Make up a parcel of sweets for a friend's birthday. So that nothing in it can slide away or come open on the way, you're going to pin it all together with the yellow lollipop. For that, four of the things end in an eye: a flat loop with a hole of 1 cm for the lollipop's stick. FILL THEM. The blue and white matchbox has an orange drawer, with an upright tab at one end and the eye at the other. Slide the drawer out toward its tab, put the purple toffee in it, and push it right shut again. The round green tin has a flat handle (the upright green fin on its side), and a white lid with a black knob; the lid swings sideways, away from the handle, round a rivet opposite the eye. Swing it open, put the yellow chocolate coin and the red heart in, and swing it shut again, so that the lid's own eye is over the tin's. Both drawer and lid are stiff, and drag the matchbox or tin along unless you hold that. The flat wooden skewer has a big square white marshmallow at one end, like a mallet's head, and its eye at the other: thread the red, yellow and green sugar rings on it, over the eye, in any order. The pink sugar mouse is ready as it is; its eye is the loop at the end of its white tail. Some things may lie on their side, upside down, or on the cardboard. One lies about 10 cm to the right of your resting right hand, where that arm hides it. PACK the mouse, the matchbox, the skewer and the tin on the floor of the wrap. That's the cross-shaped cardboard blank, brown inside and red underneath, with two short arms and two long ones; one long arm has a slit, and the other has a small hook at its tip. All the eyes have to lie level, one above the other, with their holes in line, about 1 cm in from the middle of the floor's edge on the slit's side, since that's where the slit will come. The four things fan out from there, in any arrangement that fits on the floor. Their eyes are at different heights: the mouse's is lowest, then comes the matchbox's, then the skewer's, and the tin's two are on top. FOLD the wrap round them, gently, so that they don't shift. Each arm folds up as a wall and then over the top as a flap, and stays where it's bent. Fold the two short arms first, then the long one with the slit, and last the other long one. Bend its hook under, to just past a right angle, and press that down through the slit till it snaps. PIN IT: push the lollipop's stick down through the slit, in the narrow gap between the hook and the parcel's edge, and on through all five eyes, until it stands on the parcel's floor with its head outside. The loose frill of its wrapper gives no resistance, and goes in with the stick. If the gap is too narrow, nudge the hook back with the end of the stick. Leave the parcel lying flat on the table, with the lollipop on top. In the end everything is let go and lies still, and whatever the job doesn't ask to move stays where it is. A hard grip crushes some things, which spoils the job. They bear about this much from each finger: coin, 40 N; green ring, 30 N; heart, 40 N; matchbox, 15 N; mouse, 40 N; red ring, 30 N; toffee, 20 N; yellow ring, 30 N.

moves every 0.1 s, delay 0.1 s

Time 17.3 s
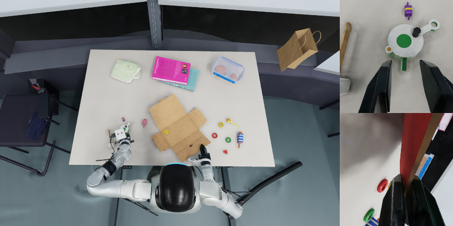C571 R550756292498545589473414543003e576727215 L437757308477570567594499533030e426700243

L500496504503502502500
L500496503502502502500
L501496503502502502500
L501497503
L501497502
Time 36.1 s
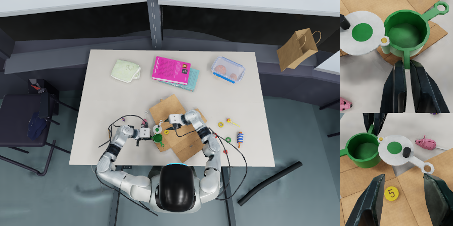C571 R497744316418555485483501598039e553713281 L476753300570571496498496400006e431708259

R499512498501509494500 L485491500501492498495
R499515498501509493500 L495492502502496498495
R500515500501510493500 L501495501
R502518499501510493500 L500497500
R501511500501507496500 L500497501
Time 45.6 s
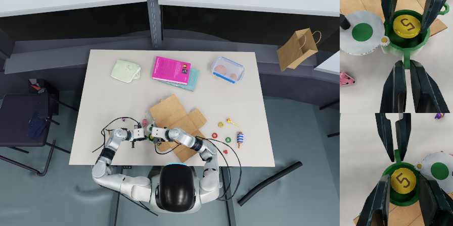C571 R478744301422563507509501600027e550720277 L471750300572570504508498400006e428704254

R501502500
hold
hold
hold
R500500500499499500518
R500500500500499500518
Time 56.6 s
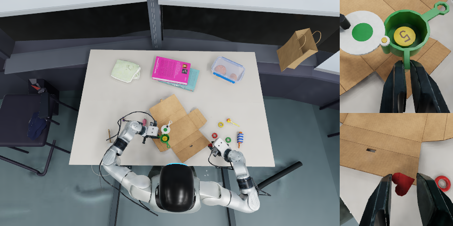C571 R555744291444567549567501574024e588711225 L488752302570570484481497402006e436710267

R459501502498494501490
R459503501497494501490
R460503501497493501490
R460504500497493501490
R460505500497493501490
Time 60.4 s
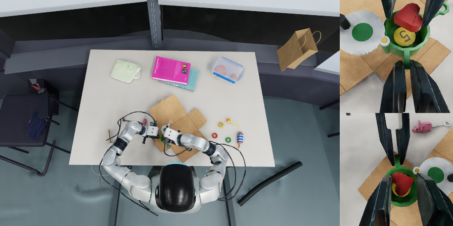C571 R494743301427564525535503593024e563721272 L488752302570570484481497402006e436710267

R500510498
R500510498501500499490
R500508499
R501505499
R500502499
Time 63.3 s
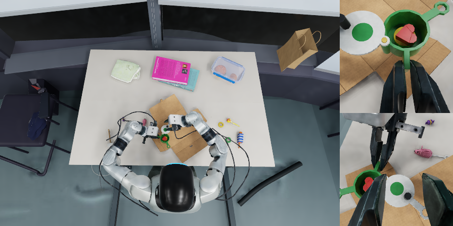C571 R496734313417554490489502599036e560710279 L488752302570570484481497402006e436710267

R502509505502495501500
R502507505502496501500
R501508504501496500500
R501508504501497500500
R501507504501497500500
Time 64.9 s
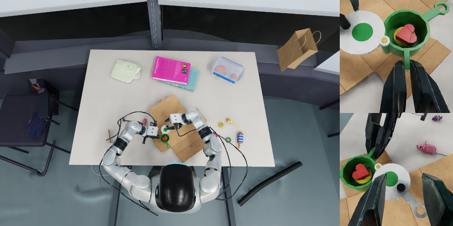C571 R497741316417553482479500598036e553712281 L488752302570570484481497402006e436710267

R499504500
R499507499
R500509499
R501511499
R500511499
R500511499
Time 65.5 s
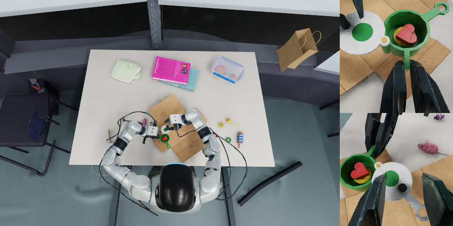C571 R497743315417553481478500598036e552713281 L488752302570570484481497402006e436710267

R501509499
R501507499
R501504499
R501503500
R500503499
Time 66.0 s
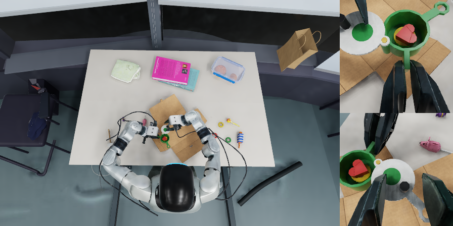C571 R497745315417553481478500598036e552714280 L488752302570570484481497402006e436710267

R501503500
R500502499
hold
hold
hold
R501500501500500499494
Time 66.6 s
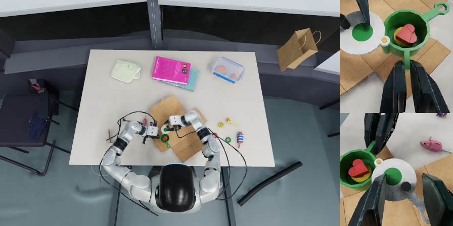C571 R496746314417553481478500598036e552714280 L488752302570570484481497402006e436710267

R501500501500500499494
R501500501500500499488
R500499501500500500488
R500499501500500500488
R500499500500500500488
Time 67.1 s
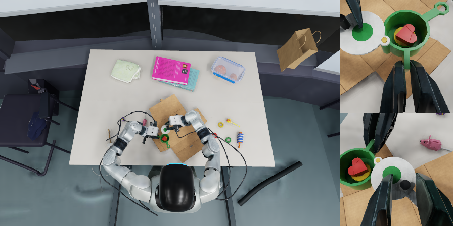C571 R497746315418554482479501598020e552714280 L488752302570570484481497402006e436710267

R499499500501500500490
R499499499501500500494
hold
hold
hold
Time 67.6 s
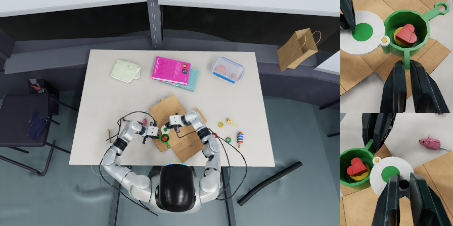C571 R497746315418554483479500598010e552714280 L488752302570570484481497402006e436710267

hold
hold
hold
hold
R505500496499506501500
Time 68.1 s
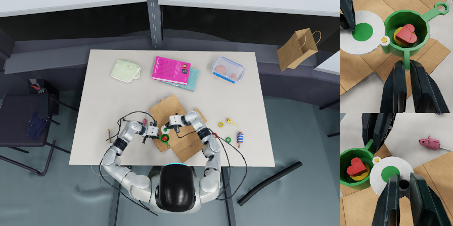C571 R497746315418554483479500598010e554714280 L488752302570570484481497402006e436710267

R510500491499512501500
R512500486498516500500
R511500484498516499500 L498500502
R508500481497516499500 L497500503
R506500479497516499500 L497500504
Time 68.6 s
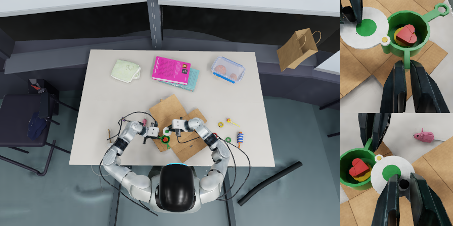C571 R500746312416554500499499600010e565717273 L489752300570569482478496402006e436710267

R502500477497516500500 L498500504
R499500475497515500500 L498500505
R494499474497514501500 L498500505
R491498473496513501500 L499499505
R491498480497507501504 L500499504
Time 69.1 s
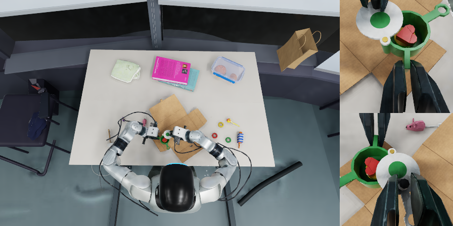C571 R502747304420555523527499596011e573720265 L488752301569570482479495402006e436710267

R491498486498508501500 L502499503
R490498487498508502500 L502499502
R490499486498509502500
R491499487497504502500 L502499500
R490499487497502502500 L502499500
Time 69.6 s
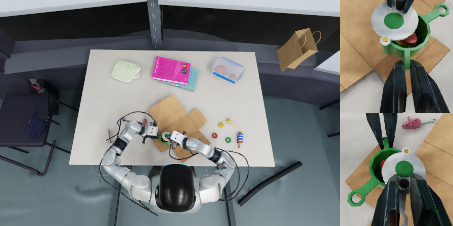C571 R500747301425556536542499591010e571724263 L487752301569570484481496402006e436710267

R489499487497502502500 L502499500
R488499487497504502500 L502499500
R487499486497504502500 L503499499
R488499487497503502500 L503499499
R491499489498500502500 L503499499
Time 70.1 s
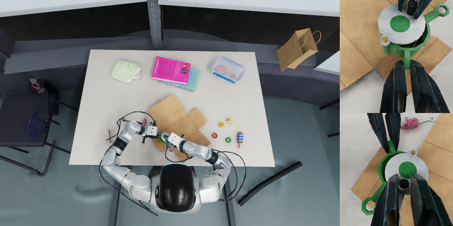C571 R497746299429556542551499586011e568728263 L487752302569570485482496402006e436710267

R493499491498498502500e493508497 L503499498
R495500493498498502500e495506497 L502499498
R496500495 L501499499
R498501496
R498501497
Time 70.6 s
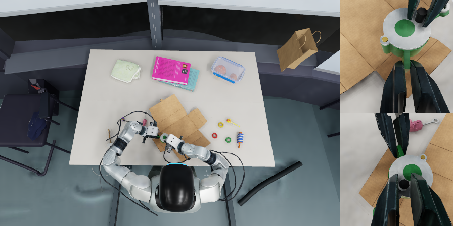C571 R496746297428556542551501586010e565730262 L488752302570570485481497402006e436710267

R498501497
R499501498
R500501498
hold
hold
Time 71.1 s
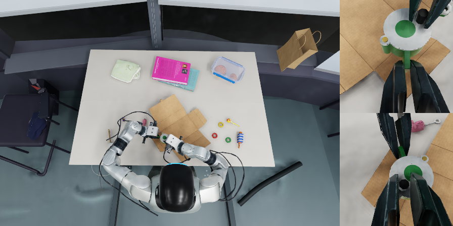C571 R495746297427555541550502586010e565730262 L488752301570570484481496402006e436710267

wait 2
L500500501500500500539
L500500500500500500539
L500501499499500500529
R501499504 L499502497499500501510
R501499504 L499502497
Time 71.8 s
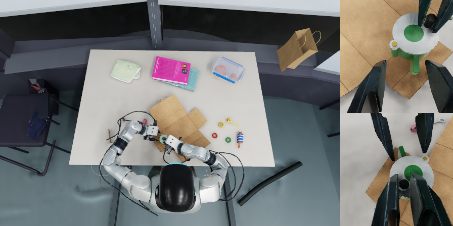C571 R494746295426555539549503587010e565731262 L488752302570570485481498402043e436710267

R501499503 L499502498
R501499503 L499502499
R500499502 L498502499
R500499502 L493495500
L487489502
L483483504
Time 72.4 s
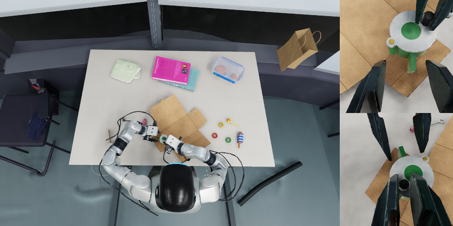C571 R494746296427555539549503587010e565731262 L487751302569570484481497402043e436709266

L484479506
L488476507501494499500
L493475509501487499500
R511491507500503500500 L496481510500483499500
R521483514500507499500 L497488512500482499500
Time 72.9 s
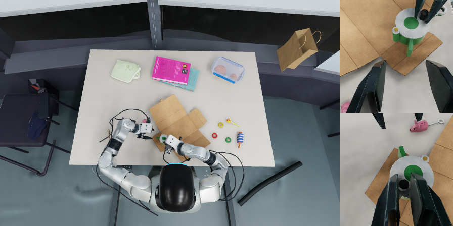C571 R495746296427555540549503587010e565730262 L480744304570571491491496401043e433705264

R524482515499508499500 L497493511500485499500
R527489515499508499500 L496495510501486499500
R533496519499509499500 L496497510501486499500
R538499523499511498500 L495497511501485500500
R524499516499508500500 L497497508500490499500
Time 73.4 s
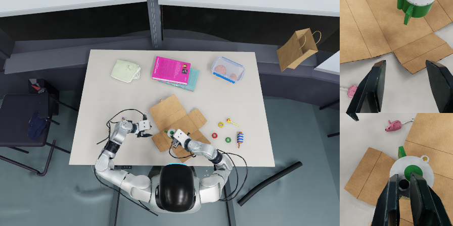C571 R506741304433556549560502580010e570727261 L478741309570571507513497401043e431702261

R525499517500508500500 L496497508500490499500
R529501519499509499500 L495498509500488500500
R538501525500512498500 L494498511501485500500
R526500518500508499500 L496498507500490500500
R528500518500508499500 L496498508500490500500
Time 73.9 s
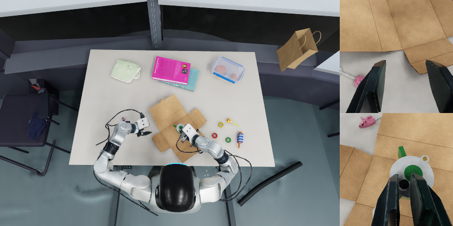C571 R518741311441557556570502571010e575724259 L476741312568571519530497405043e431701260

R531500520500509499500 L495498509501488500500
R540500525500512499500 L494497511501486500500
R528500518500509499500 L496497508501490500500
R529499519500509499500 L496498508501490500500
R532500520500510499500 L495497509501488500500
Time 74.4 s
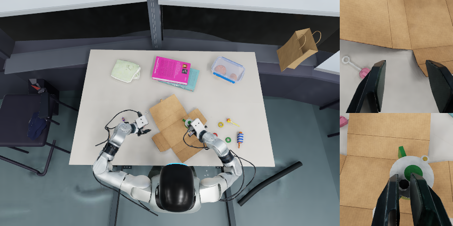C571 R530741318448558562578503562010e578722257 L475741315563572530545497411043e430701259

R540499525500512498500 L493497511501486500500
R529497518501509499500 L495498508500490500500
R530498518500509498500 L495499508500489500500
R532497521501510499500 L494499509501488500500
R541498526500512498500 L494498510501486499500
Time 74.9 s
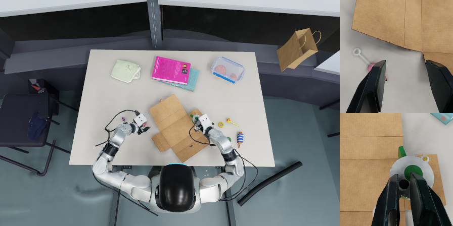C571 R541741326457559568585503552010e579720257 L472741319557572540560497420043e430700259

R530498518501509498500 L496498507501490499500
R531498518501509498500 L497498507501490500500
R533499519500509498500 L496499509501488500500
R541499524500512498500 L495500510500486500500
R532499517500509498500 L496499508500490500500
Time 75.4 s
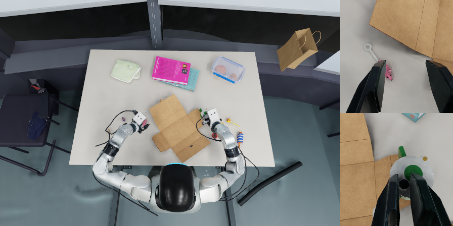C571 R554741334467560573592502540010e580717259 L470742322548572550573498432043e430701259

R531503516500509498500 L495499507500490500500
R533505518500510498500 L494498510501488500500
R540507523500512498500 L494498512502485500500
R530521516500510498500 L493501511501484500500
R521533509499508498500 L492501511501484500500
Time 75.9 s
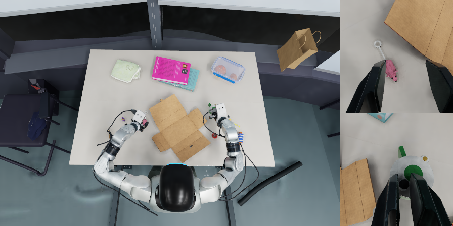C571 R567744342478560577596502526010e578716263 L468742326538572558584499446043e431703260

R512538504500505498500 L492502510500485500500
R510523503501504498500 L492505511501482500500
R508509501501502498500 L491508511501479500500
R505499501 L493510510501477499500
R504498501 L494510509501477500500
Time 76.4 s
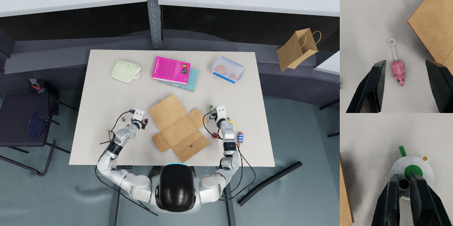C571 R570755343483561577598501520010e575720264 L465746330521573565595500470043e433707262

R504498501 L496513505501484500500
R503498501 L497514503502491500500e506521500
R502497501 L497513502502495500500e505519498
R502497501 L498508505503497501500
R501498501 L495503506503497502500
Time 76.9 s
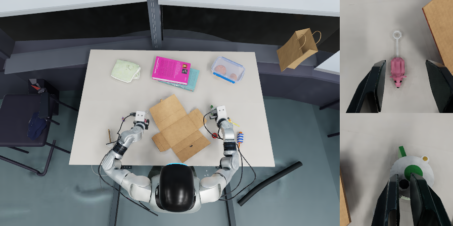C571 R571755343484561577598501520010e575719264 L465754330510573568599498487043e435716263

R501498501 L497505504502498501500
L498506503
L498507502501498501500
L499507502
L499504501
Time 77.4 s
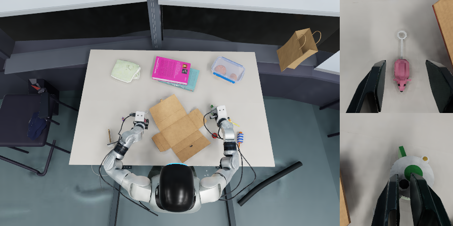C571 R571755344484561578598500520010e575719264 L464756331508573568599498490043e436717263

L499501502
hold
L499499502
L500498502
L500498502
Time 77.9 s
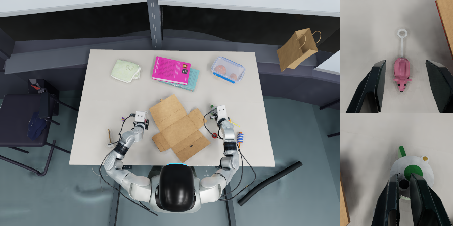C571 R571755344484561578598500520010e575719264 L464757331507573568600499491043e436718263

hold
hold
hold
hold
R500504499 L500507501
R500508499 L500515501501501500500
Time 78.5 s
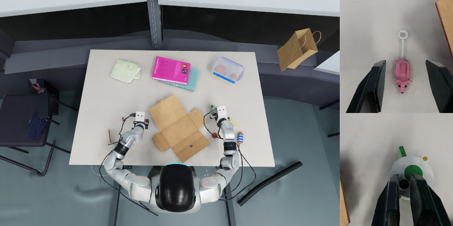C571 R571755344484561578598500520010e575719264 L464757331507572569600499491043e437718263

R500511500 L499520501
R498513499 L497519500
R498512498 L497516500
R498508498 L497511499
R498508498 L498510499
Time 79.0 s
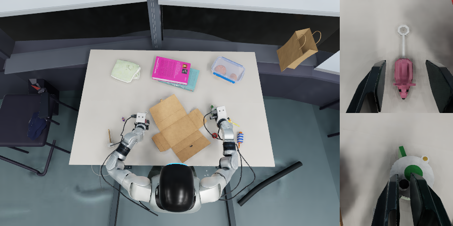C571 R572757344485560578598499520010e574720264 L464763332507571570599500490043e438721262

R497508498 L499510498
R497509499 L499511498
R497509499 L498511498
R498509498 L498511499
R497506499 L498509499
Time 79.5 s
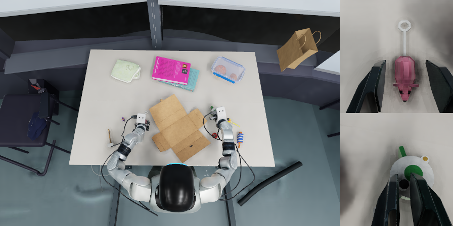C571 R572760344485561578598500519010e574721264 L464767332507571570599500490043e438722262

R497505499 L498506498
R497505498 L499504498
R497503499 L499503498
R497503499 L499503498
R497503498 L499503498
R498503498 L499502498
